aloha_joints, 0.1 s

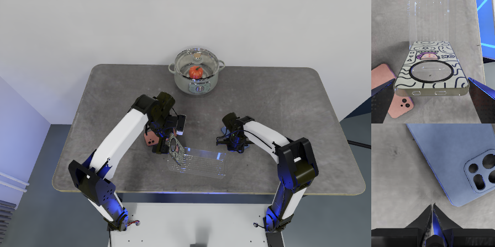R joints 23 105 71 -53 4 26, 311 -177 26, 2 -5 -100, 0 -100 5, 0. L joints -31 97 99 -85 11 68, 263 109 203, -4 -23 -97, -99 16 0, 80. Camera -89 50 925, 52 0 -86, 0 -100 1
[-0.537, 1.693, 1.725, -1.488, 0.192, 1.187, 0.90, 0.408, 1.838, 1.232, -0.918, 0.072, 0.446, 0.00]

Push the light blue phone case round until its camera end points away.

[-0.582, 1.718, 1.716, -1.480, 0.114, 1.132, 0.44, 0.397, 1.859, 1.217, -0.878, 0.068, 0.437, 0.00]
